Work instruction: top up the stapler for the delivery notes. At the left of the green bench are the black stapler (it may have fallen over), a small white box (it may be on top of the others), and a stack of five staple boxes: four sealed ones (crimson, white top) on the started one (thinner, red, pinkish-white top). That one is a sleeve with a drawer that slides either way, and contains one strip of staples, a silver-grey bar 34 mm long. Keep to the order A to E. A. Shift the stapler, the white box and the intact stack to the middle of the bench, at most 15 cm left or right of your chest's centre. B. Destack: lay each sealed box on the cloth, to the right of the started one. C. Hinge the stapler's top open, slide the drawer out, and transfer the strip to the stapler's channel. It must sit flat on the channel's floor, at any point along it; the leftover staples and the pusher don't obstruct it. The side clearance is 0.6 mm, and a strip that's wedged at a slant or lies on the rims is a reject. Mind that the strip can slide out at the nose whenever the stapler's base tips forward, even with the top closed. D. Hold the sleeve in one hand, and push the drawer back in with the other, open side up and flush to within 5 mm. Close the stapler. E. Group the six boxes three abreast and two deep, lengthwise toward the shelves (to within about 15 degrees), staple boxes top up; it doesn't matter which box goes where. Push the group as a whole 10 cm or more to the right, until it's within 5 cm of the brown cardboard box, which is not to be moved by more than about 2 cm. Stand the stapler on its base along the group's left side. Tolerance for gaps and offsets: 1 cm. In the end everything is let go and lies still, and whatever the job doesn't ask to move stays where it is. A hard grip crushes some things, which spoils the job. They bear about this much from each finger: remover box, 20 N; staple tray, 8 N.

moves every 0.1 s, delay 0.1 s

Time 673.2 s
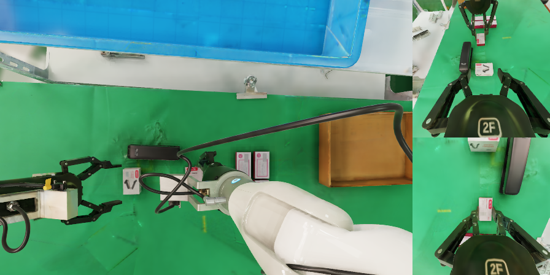C596 R512667225483599499494500600036e571540207 L470657223574567501501500400075e399563179

R500492501500487500500
R499493501500485500500
R499493501500483500500e496504500
R500494501500483500500e495505500
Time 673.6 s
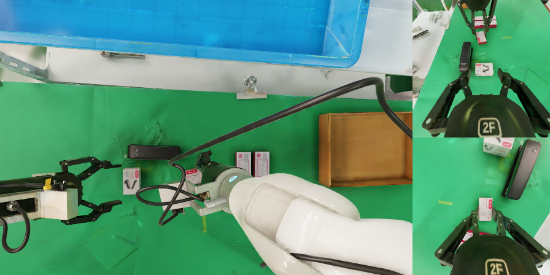C596 R512664226484599495471500596036e570539207 L470657223574567501501500400075e399563179

R500495499499483500500
R500495499499482500500
R501495500500482500500
R505496502500483500500
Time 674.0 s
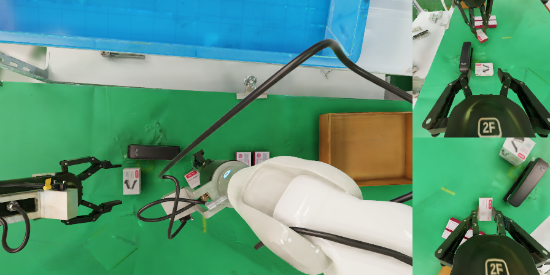C596 R513663225486599491445500584036e567540208 L470657223574567501501500400075e399563179

R507498502500483500500
R509499502500483500500
R509499502499482500500
R510500502499482500500
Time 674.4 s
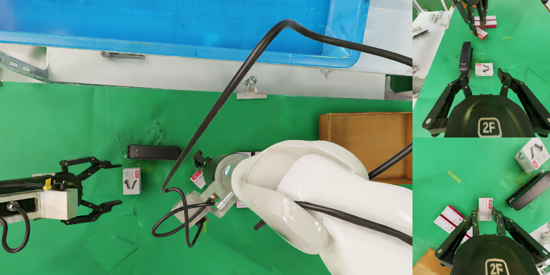C596 R517662227489599487424500565036e564540208 L470657223574567501501500400075e399563179

R509500501499483500500 Le499495502
R510500501500483500500 Le499495502
R509500501501483501500
R510500502501482501500
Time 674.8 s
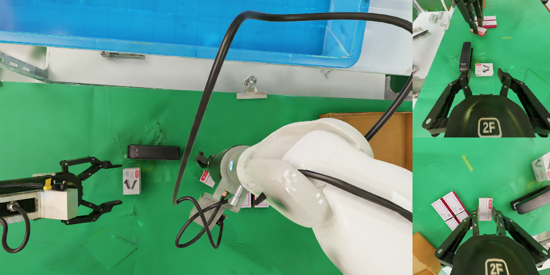C596 R520662228492599485411500546036e562541208 L470657223574567501501500400075e398562179

R512500503501482500500
R511500502501483500500
R510500502501483500500e502503499
R511501503502484500500 L502504501
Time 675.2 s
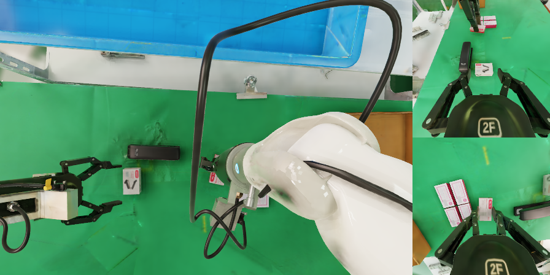C596 R525662230496599485401498516036e562541208 L470657223574567501501500400075e399563179

R510503502501485500500 L504508501
R507509501501489500500 L508514500
R504514500501495500500 L511518499
R502513499 L509515499
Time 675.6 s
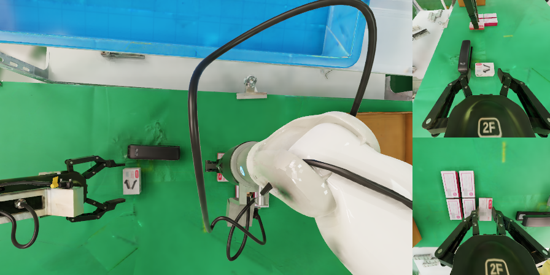C596 R527665230497599487400497500036e562543208 L472662223574567501501500400075e401565180

R503509500 L506509500
R502505501500500500514 L503504500500499500494
R501502500 L502501499500500500494
L500500500500500500488
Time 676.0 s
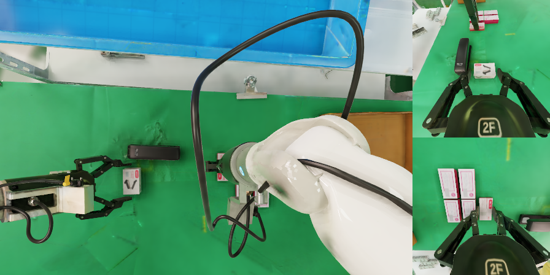C596 R528668230498599487400497500046e562545207 L473664223574567501501501400071e403567181

R500500500500500500493 L500500500500500500488
R500500500500500500491 L501499500500500500488
R500500500500500500494 L501500500500500500488
L499501500500500500489
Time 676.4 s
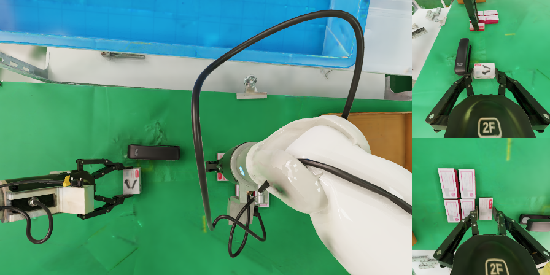C596 R528668230498599487400497500040e562545207 L474664223574567501501501400055e403567181

L499501500500500500492
L500501500500500500495
hold
hold
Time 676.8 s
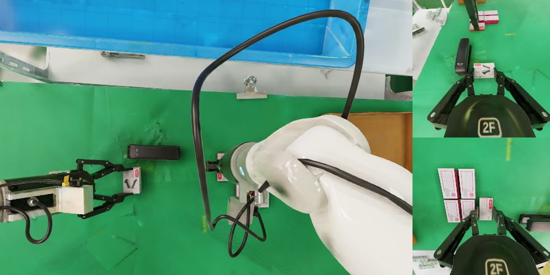C596 R528668230497599487400497500040e562545208 L473664223574567501501501400052e403567181

L500501500500500500506
R500496500
R500491500
R503481501 L500497500
R505474501500502500500 L501493500
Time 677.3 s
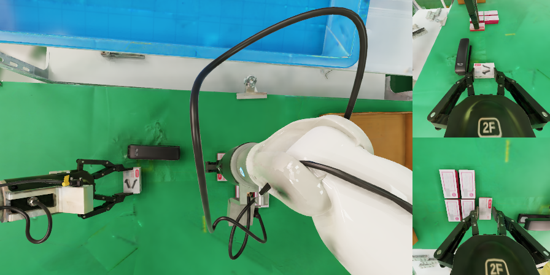C596 R528665230498599487400497500040e563543208 L474664223574567501501501400052e402566180

R514472501499507500516 L509489497
R523474500498511500516 L517487494
R518485501499508500511 L512491495
R519489500498508500500 L516496494
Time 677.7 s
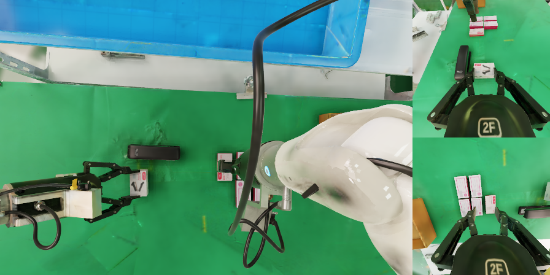C596 R535655230496599485401498511055e570537207 L479660222574567501501501400052e398564177

R526486498497512501500 L526498491
R525487501498511500500 L525497490
R526491500498512500500 L523498490
R530492499498514501500e521490493 L529498489
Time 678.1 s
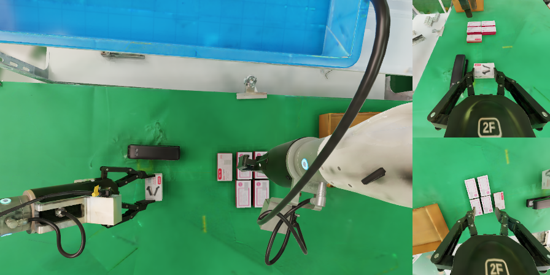C596 R544651230494598483403498524055e576535206 L488660220574567502501501400052e396564176

R528494500498511501500e518490494 L525498490
R527495500498511501500 L524498491
R531495499498513501500 L530498489
R530496498498511500500 L527496490
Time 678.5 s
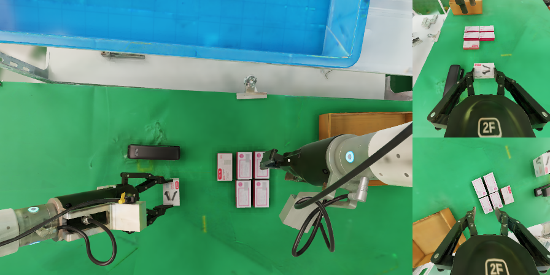C596 R555649230489598481409498540055e583532204 L498659216574567502502500400052e396564176

R527497498498511501500 L524497493
R531496497497513502500 L527498493
R528497497498512501500 L525497493
R525497497499512501500 L521497497
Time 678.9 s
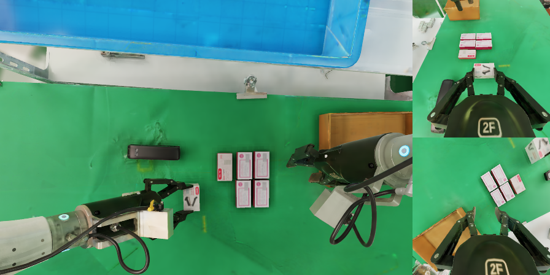C596 R569648229485597480418499557055e588533201 L510659213574567501502500400052e399564179

R528496498499512501500 L521498499
R528497498499511500500e504498498 L520498497
R520498498500510500500 L516498497
R519497500501509500500 L513499498500501500500
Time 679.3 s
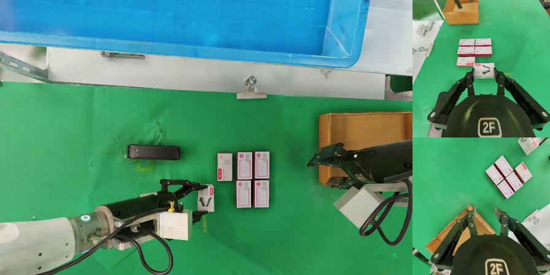C596 R579647229481597482428498569055e592532199 L517659213574567502502501400052e402564182

R518497499501507500500 L512498499
R514498500501506500500 L510499499
R511498500500505500500 L508499499
R508498501500503500500 L506499498
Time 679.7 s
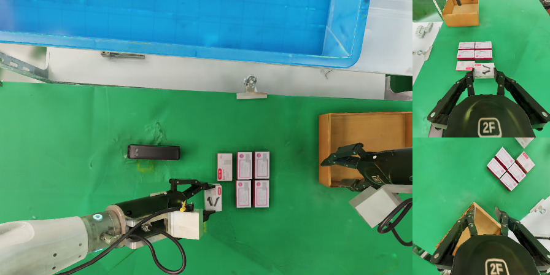C596 R586646229480597485434498575055e596532196 L521659213574567501501501400052e405565184

R506499499500503500500 L506498498
R506499499500503500500e507495495 L506499498499501500500
R507499500501503500500 L506499499
R507498501501503499500e508495494 L505499499
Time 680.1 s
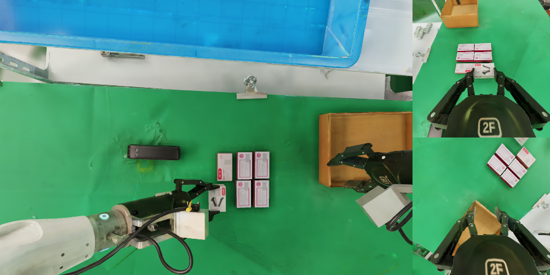C596 R588646228479597486437498578055e597531196 L523659213574567501501500400052e406565185

R505499500 L503498499
R503499500
hold
hold
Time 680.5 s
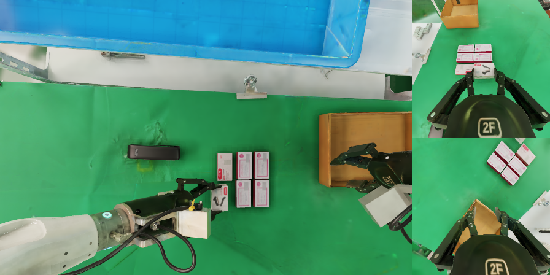C596 R589645228480597487438498579055e598530195 L524658213574567500500500400052e407565186

hold
L500499498
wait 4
L503503501
L507506502
L511511502
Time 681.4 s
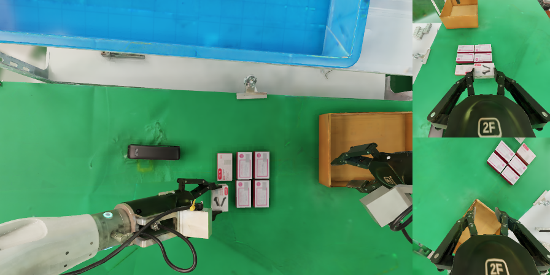C596 R589645228480597487438498579055e598530195 L525659213574567500500500400052e408565186

L513514503
L509511502
L505507502
L502504502501499499514
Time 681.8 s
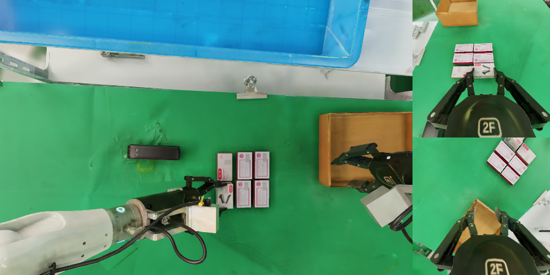C596 R589645228480597487438498579055e598530195 L528664213574567500500500400052e412568187

L502501500500500500513
L501500500500500500509
hold
hold
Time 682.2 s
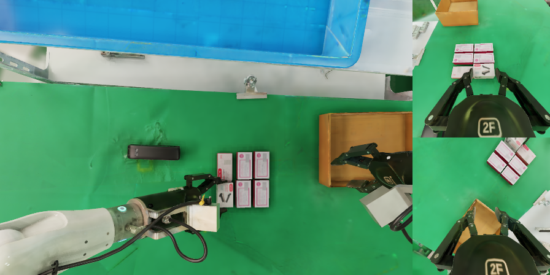C596 R589645228480597487438498579055e598530195 L529664213574567500500500400063e412569186

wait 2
L491500501
L482500501
L477500500
L478500500
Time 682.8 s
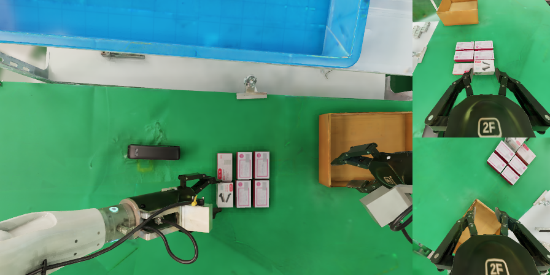C596 R589645228480597487438498579055e598530195 L523664214574567500500501400063e410569185

L487504510
L495508520
L503508520
L506509513
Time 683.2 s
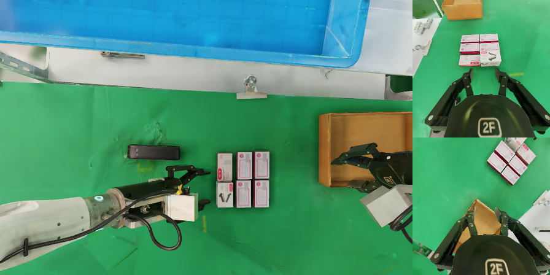C596 R589645228480597487438498579055e598530195 L519666220574567501500501400063e410570184

L507506504
L508501500
L511500498
L514501499
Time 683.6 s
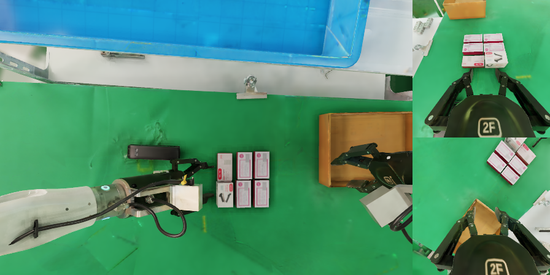C596 R589645228480597487438498579055e598530195 L522668222574567501501500400064e415572186

L518500499
L521500499
L524500499
L527499498
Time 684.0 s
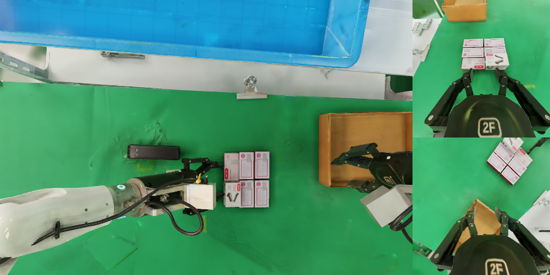C596 R589645228480597487438498579055e598530195 L530668222574567501501500400064e420573188

L528499498
L529499498
L530500499
L529500500
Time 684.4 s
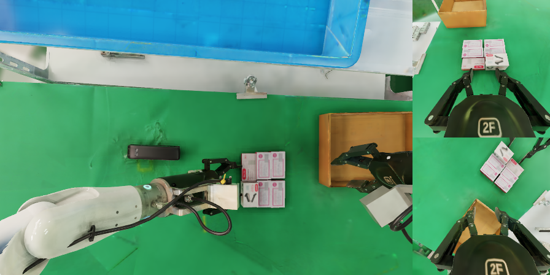C596 R589645228480597487438498579055e598530195 L540668222574567500501500400064e426573191

L529499499
L528499499
L524500500
L520500500
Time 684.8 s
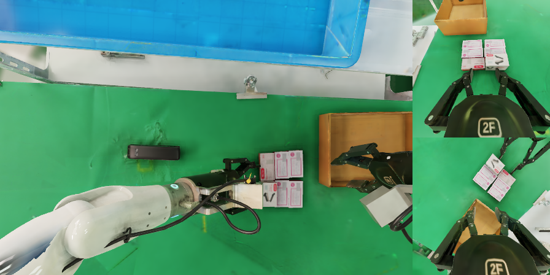C596 R589645228480597487438498579055e598530195 L551668222574567500501500400064e434574194

L513500500
L508500500
L500497501
L495493500
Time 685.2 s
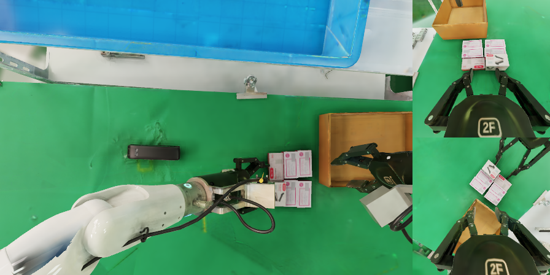C596 R589645228480597487438498579055e598530195 L556667222574567500500500400064e437573195

L488487501
L482483502e478490502
L484486503e482493500
L489491502
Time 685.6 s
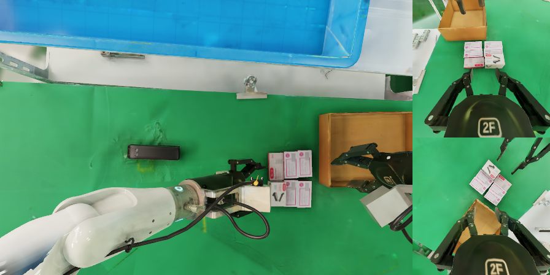C596 R589645228480597487438498579055e598530195 L550662222574567501501500400064e432570195

L495495500
L498498500
hold
hold
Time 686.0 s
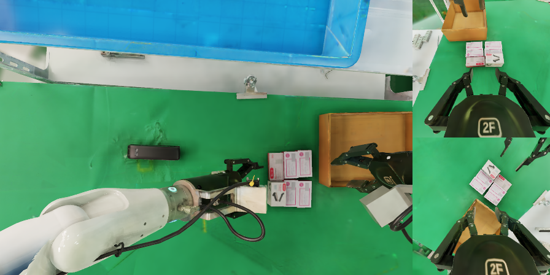C596 R589645228480597487438498579055e598530195 L549660222574567501501500400064e430569195

hold
R498502502500502500492 L492497499
R497503504500505500492 L485493499500500502500
R494506506500508499484 L475489501500500504500
R492507508500509498484 L470485502501500504500
R494507508501509498484 L467485502501500503500
